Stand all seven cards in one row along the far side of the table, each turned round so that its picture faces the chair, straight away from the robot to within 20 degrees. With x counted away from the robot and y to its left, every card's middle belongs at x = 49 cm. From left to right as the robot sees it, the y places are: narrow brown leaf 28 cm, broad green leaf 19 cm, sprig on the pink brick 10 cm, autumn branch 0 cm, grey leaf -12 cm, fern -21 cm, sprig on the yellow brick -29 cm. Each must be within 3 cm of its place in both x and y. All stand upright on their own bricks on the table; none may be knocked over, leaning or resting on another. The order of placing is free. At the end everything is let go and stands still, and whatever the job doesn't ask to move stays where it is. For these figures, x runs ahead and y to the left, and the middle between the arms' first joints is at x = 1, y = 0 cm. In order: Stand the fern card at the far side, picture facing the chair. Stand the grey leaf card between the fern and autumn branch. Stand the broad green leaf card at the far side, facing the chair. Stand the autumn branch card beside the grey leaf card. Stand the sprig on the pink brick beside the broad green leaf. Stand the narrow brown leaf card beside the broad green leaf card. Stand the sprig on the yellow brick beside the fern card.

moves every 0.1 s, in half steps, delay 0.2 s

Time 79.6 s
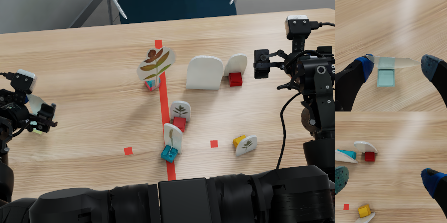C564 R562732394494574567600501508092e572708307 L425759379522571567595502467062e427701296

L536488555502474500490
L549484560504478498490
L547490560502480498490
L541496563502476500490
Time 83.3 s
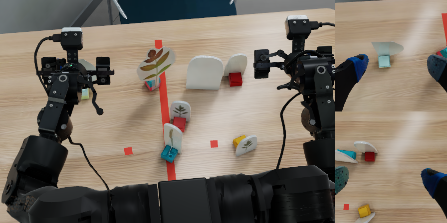C564 R562732394494574567600501508092e572708307 L450745395500571571600501499072e439707306

L555460499498536498500
L557462493498538498500
L558460491500538500500
L558460489500538500500
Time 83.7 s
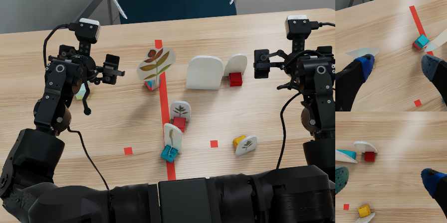C564 R562732394494574567600501508092e572708307 L461738394521573566596498472063e437704308

L562462489502538500500
L557466493504536502500
L541478497502522500500
L534488502502520498500
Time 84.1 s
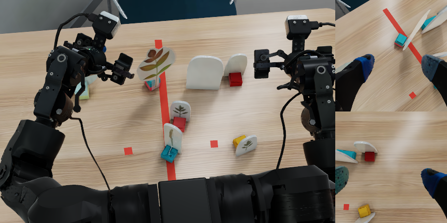C564 R562732394494574567600501508092e572708307 L472731392536573558585499448063e437702311

L536492502504524500500
L536492504504522500500
L520494504502512498500
L509500511500510498500
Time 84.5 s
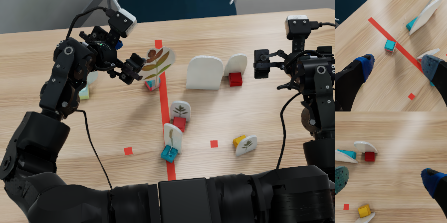C564 R562732394494574567600501508092e572708307 L480728392545572553575501434063e439700315

L508506515500510498500
L510504515502510498500
L508504513502510498500
L505504513502508500500
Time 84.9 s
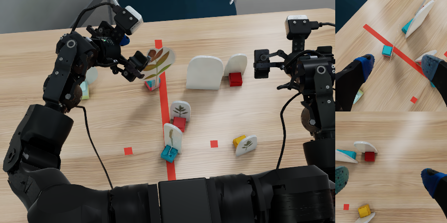C564 R562732394494574567600501508092e572708307 L483729394551571550569501428063e441699317

L505504513500508500500
L506504513500508498500
L503500510e497484512
L500500504e491486505
